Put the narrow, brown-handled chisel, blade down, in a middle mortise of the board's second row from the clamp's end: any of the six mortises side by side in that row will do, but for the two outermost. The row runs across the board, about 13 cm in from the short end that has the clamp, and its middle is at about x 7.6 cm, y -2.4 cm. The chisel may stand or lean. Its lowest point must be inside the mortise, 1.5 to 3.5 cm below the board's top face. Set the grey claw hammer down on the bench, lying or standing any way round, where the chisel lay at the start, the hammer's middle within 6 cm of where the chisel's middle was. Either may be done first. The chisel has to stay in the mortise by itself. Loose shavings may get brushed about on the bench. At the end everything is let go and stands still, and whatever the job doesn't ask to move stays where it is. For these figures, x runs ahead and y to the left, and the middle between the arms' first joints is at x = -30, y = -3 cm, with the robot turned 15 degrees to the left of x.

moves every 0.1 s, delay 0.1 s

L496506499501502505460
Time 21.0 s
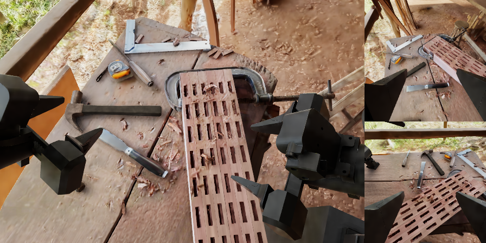C566 R525584275431565533544501590087 L461579288547562563580500440086

L492513499502504510460
L483527497503509522473
L476536495503514531494
L471541493502518536510
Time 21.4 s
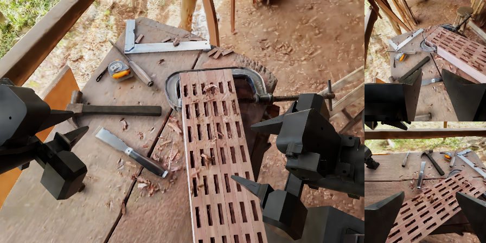C566 R525584275431565533544501590086 L457587287540569561572518433041

L470542491501520536500
L468541489499522536500
L468539487497523535500
L468537486495525533500
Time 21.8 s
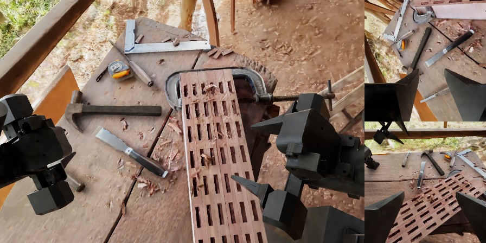C566 R525584275431565533544501590086 L445603283518583553534545417043

L468537485493526533500
L468537484491526532500
L469536483490527531500
L472537484489526527500
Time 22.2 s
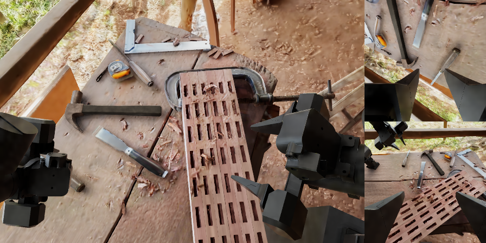C566 R525584275431565533544501590086 L433615278498590543487542410043

L474537485488524524500
L484530492492515515500
L493523497495508507500
L499512500498502502500
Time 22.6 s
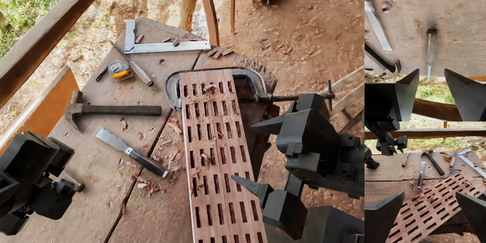C566 R525584275431565533544501590086 L423629272481593532449518416043

L500504500
hold
hold
hold
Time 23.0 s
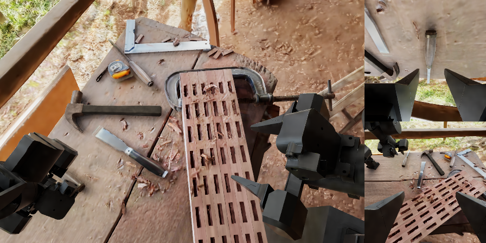C566 R525584275431565533544501590086 L423632273480593531447517417043

L500508502
L500516503
L501528504501500500500
L502536505
L503533505
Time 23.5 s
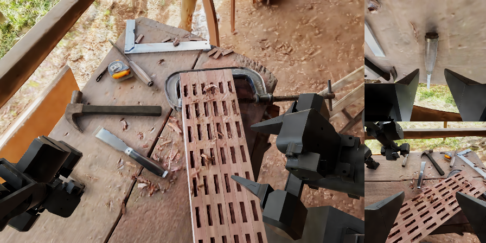C566 R525584275431565533544501590086 L424640274480593532448517416043

L502526504
L501514503
L500507501
L501502501500500500460
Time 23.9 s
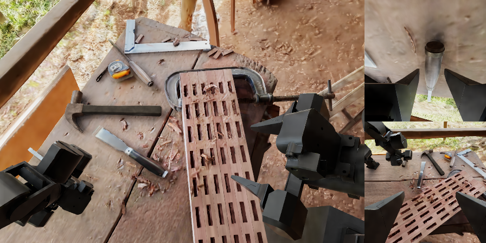C566 R525584275431565533544501590086 L424649275480593532448518416043

L500502500500500500460
L500501501500500500471
L499501499500500500479
L500501499500500500479
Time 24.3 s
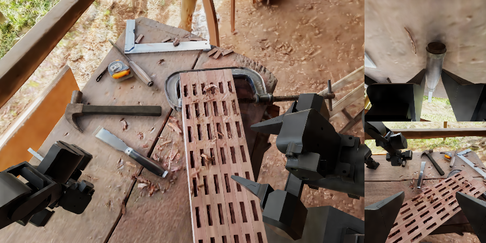C566 R525584275431565533544501590086 L424650275480593532448518417022

L500501499500500500479
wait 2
L499497500
L500493500
L503473502501499498490
L506455504502498496490
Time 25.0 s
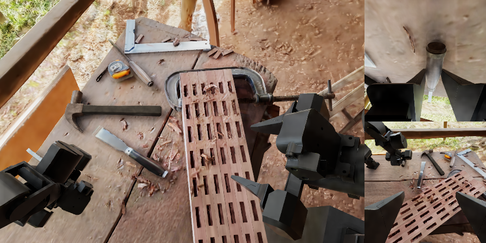C566 R525584275431565533544501590086 L424647275480593532448518416022

L515439508504495491490
L523433511505492486490
L533434516507490481490
L537438519507489479490
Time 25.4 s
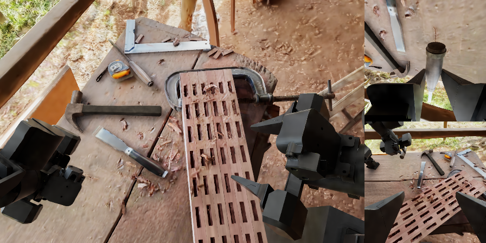C566 R525584275431565533544501590086 L431624279490593536458529414022

L543444522506489476490
L547447524505489475490
L551452526503489474490
L553455528502490473490
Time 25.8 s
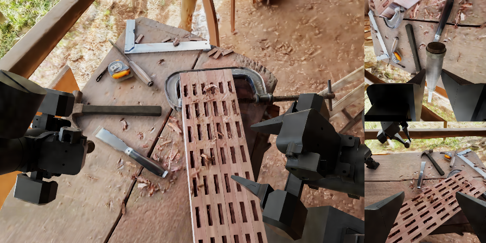C566 R525584275431565533544501590086 L449603288514589543483545412022

L555460528501491473490
L558462528500492472490
L560466528498493472490
L562469528497494472490
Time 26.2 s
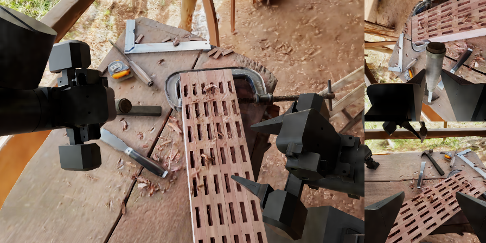C566 R525584275431565533544501590086 L471588299540579546512546412022

L564473527495496472490
L565477527494497472490
L567484525493499472490
L568491524492500472490
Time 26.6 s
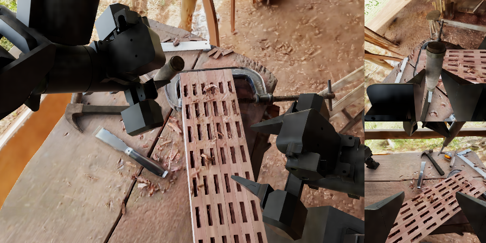C566 R525584275431565533544501590086 L497580311564563544532530410022

L566507521491502474490
L563519519490504476490
L542528513493503484490
L522529506497502491490
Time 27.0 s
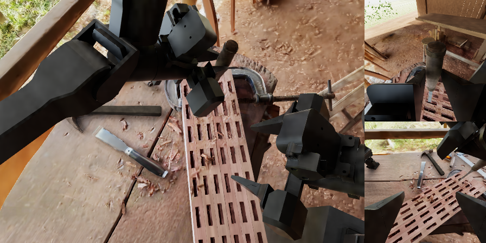C566 R525584275431565533544501590086 L523586319583543535537506407022

L508519502499501496490
L503509501
hold
L500498499
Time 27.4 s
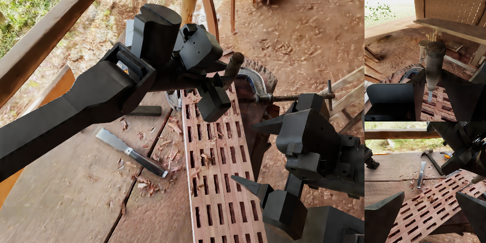C566 R525584275431565533544501590086 L526594320585540533536502407022

L500497500
L500497500
L500496500
L500497500
hold
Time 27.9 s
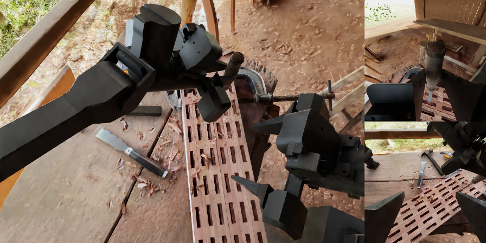C566 R525584275431565533544501590086 L526593320586539534536502407022

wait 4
L500502500
L500504499
L500505500
L500506500
L500507500
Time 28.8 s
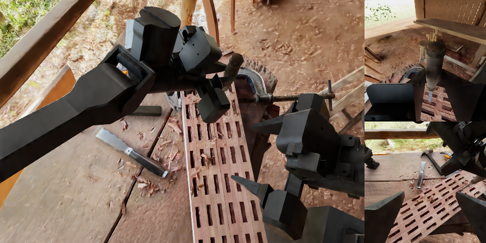C566 R525584275431565533544501590086 L526595320586539534536502407022

L500508500
L500509500
L500512500
L501514501
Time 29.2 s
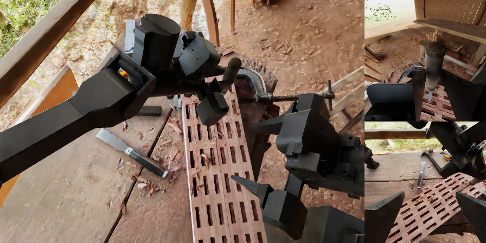C566 R525584275431565533544501590086 L526598320586539534536503407022

L502514502500500502490
L504512501499501503490
L505509501499501504490
L505504501500501504490
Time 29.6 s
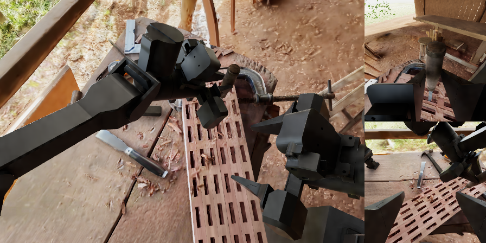C566 R525584275431565533544501590086 L527603320585542533535502406022

L505501501500502505490
L503500501500501503490
L502500500
hold
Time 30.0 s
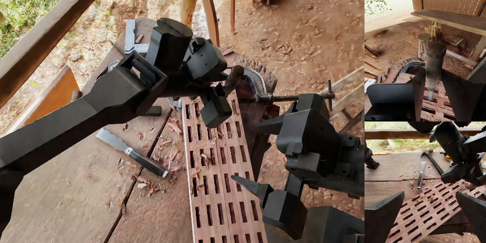C566 R525584275431565533544501590086 L528604320583546531533503406022

hold
hold
hold
L500500500500500500527
L500500500500500500527
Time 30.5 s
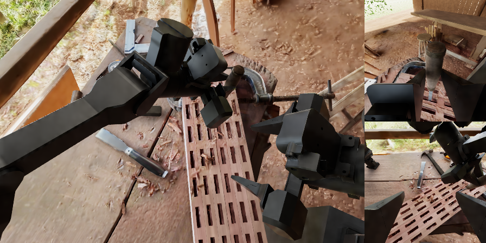C566 R525584275431565533544501590086 L529604320583546531534503406022

L500500500500501500526
L499500501500500500505
hold
hold
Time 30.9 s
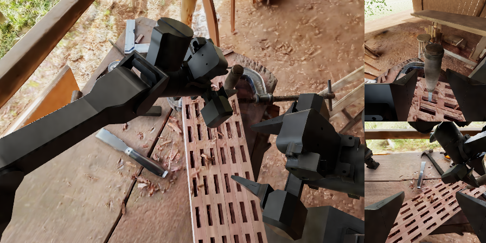C566 R525584275431565533544501590086 L529603320583546531533504406049

hold
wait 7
L496500498500499500508
L491500497500499500508
L470500497496492500505
